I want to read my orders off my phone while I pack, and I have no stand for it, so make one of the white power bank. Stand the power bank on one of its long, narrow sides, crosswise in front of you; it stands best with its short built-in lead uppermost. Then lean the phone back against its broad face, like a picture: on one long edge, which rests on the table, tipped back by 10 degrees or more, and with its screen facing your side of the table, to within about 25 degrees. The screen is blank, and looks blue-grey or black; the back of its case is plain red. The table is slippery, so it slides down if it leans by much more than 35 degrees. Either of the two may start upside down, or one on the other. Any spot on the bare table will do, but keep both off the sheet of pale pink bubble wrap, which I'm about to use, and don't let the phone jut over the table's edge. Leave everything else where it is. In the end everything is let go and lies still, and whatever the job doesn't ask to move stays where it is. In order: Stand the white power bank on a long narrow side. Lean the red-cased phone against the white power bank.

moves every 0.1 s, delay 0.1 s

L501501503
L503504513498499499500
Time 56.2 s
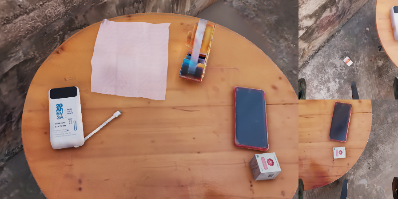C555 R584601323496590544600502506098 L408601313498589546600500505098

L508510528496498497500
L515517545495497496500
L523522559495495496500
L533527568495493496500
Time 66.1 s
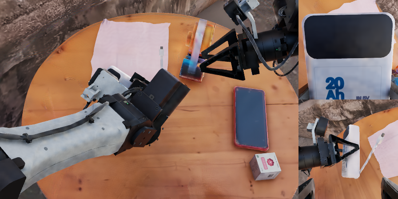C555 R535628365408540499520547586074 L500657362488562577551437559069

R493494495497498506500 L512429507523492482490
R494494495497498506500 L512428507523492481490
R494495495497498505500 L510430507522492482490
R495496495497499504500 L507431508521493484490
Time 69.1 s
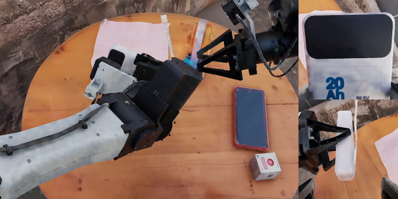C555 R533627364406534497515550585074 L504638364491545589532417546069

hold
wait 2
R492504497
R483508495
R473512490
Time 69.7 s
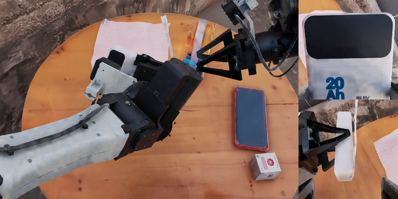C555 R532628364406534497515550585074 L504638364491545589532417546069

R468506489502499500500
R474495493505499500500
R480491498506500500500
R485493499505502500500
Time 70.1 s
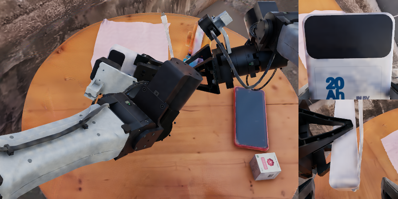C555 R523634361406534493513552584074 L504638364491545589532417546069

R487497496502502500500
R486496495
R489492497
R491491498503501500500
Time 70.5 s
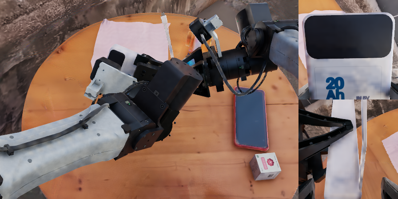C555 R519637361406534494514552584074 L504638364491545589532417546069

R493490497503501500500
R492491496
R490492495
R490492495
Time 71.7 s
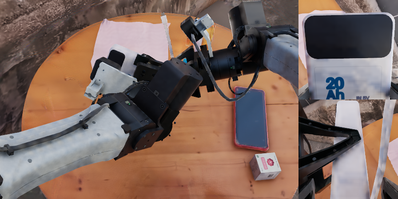C555 R515635360406535496515550586074 L504638364491545589532417546069

R499502498
hold
hold
hold
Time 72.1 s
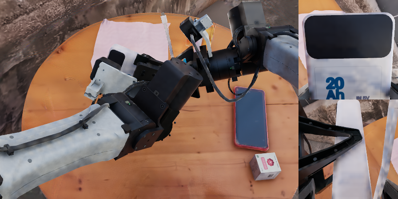C555 R515636360406535496515550585074 L504638364491545589532417546069

hold
R500500500500500501460
R500500500500500500460
R500500500500500500460
R499498498499499501466
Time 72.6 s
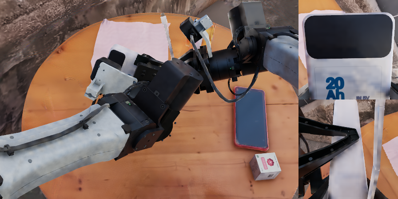C555 R515636360407536497516549585034 L504638364491545589532417546069

R499497498499499502468
R499497498499499502468
R499497498499499501468
R499497498 L500500500500500499531
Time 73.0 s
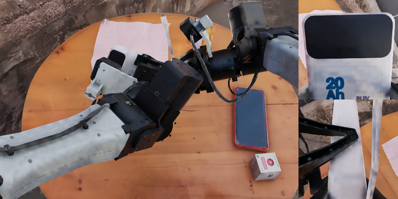C555 R515636360407536497516549586033 L504638364491545589532417546069

R499497498 L500500500500500500531
R499497499 L500501500500500500526
R499495502502499503490 L498507497
R499495502502499503490 L498507497
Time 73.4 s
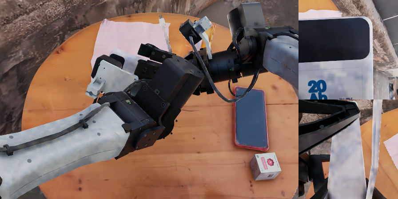C555 R515637359407537496517552584033 L505636365491543590530415544098

R499495502502499502490 L498507497
R499495502502499502490 L498507497
R499495502502499502490 L499503488
R499496502502499502490 L501498478
R500504501507498500490 L498493471497500503500
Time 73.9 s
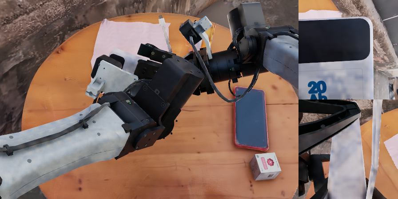C555 R515637359407537496516551584033 L505636364491543590530415544098

R502512501512496498490 L497488467496501504500
R505522499517494494490 L487488474494501507500
R507532498520493491490 L478490482492502510500
R510541496521492488490 L467495492490503514500
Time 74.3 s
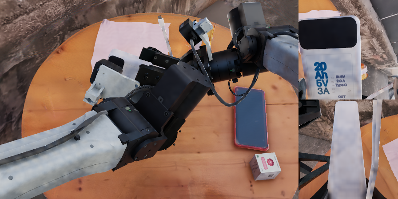C555 R515637359407537496512541591033 L505630357492543590530415543098

R512547494521492486490 L459501499487504518500
R514551492520491484490 L452505504484505519500
R514551491519490484490 L451506505483507520500
R514548492517490485490 L454505502482509519500
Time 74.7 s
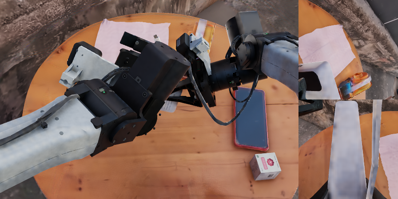C555 R517646358412547497507519598033 L493625359487547587539422548098

R513548492515490487490 L458503499482511519500
R512547492510493488490 L458503496482511518500
R511546493507495490490 L458503495481512517500
R509536495504497492490 L472506493485510513500
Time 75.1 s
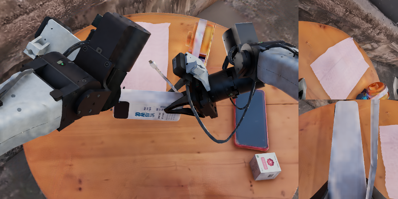C555 R519655356417555496498504600033 L479622362483554583552434554098

R507530497502499494490 L475506492485510512500
R505526497500500495490 L478505491486510511500
R505525496499501495490 L477505491486509510500
R505524496498501495490 L481502492489507507500
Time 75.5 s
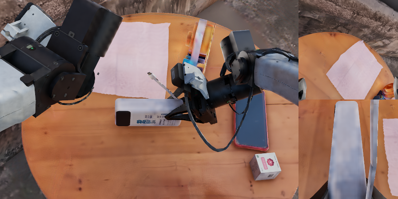C555 R520660356418557497495499600033 L470621362482559578562445556098

R506523495497501495490 L484501492491507506500
R505521495497501495490 L488501492492507505500
R506520495497501495490 L488501492492506504500
R506520495497501495490 L487502492492505504500
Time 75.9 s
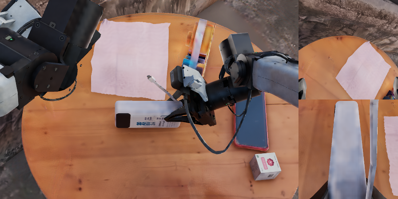C555 R520662356418557497495498600033 L465620362482562576567451556098

R506520495496502495490 L489504492492505504500
R506521494496502495490 L490504493492505504500
R506520494496502495490 L490503493493505503500
R506520494496502495490 L490502493493504503500
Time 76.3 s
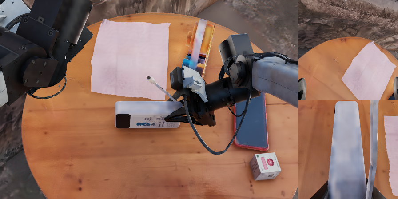C555 R520663356418557497495498600033 L462620362481564574570455556098

R506519495496502495490 L493501493494504502500
R506519495496502495490 L496502494495504501500
R506519494496502495490 L498502495495503501500
R506518494496502495490 L499502495496503501500
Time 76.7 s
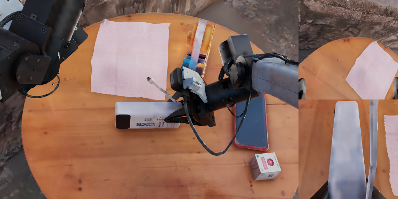C555 R520663356418557497495497600033 L460619361481565573571458556098

R505516495496502496490 L499502495496502500500
R504510498497501497490 L499502495496502500500
R503508498497501497490 L498501496497502500500
R503508498497501497490 L499499497
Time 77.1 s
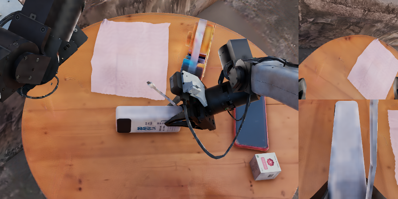C555 R520665355419558497495499600033 L460620360482567572572459556098

R503508498497501497490 L499498499
R503508498498501497490
R503508499498501497490
R503507499498501497490
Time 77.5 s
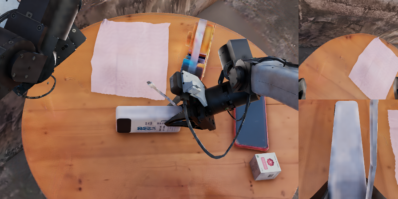C555 R520665355419558497495499600033 L460620360483568571573460556098

R503507499499501497490
R503507499
R503507499
R502507499
R502507499
R502506499
R502506499
R502506498
R502506498
R502506498
R502506498
R502506498499500498538
R502506498499500498538
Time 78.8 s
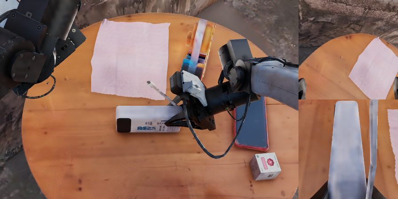C555 R521666355419559497496500600035 L459620360483568571573460556098

R502505498499500499533
R498493501
R496485503502499504500
R496484503502499504500
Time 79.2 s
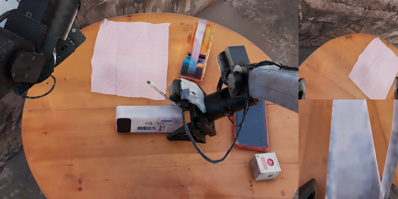C555 R522671354422563496497503600070 L459620360483568571573460556098

R496484503502499504500
R505478504503499504500
R514473505503499504500
R525469505502500503500
R533464505502500502500
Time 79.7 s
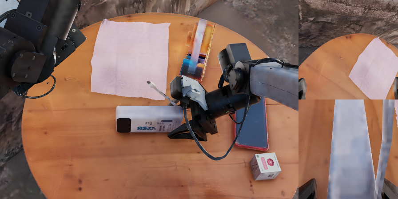C555 R523668354421562495496503600070 L459620360483568571573460556098

R533466504499502499500
R529470501497503497500
R523479498492506493529
R520487498489508490529
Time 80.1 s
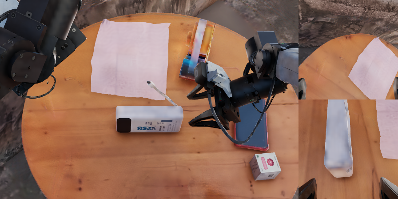C555 R534661357421562498501505600076 L460620360483568572573460556098

R518494500486512486515
R519497502484515484500
R520501503483518482500
R522501504483520482500
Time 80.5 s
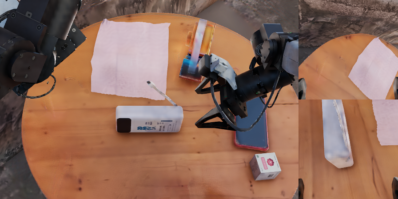C555 R538659358427569497511517598098 L460620360483568572573460556098

R523502505484522482500
R524502505484522482500
R524501506485523482500
R525499507487524482500
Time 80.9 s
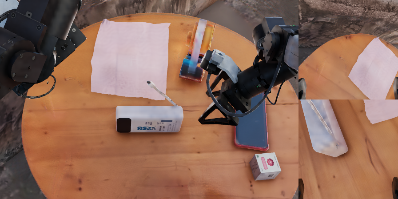C555 R542660360437578498532529590098 L460620360483568572573460556098

R526500506487525482500
R527500505487525482500
R528497506489526482500
R529496507490526482500
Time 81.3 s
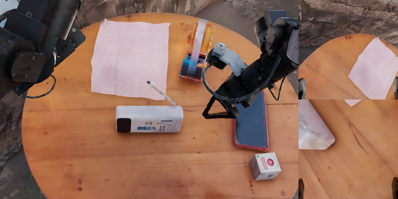C555 R547660361449586499555534577098 L460620360483568572573460556098

R529497506490527482500
R530495506491527482500
R530495506493527483500
R531496505493527483500
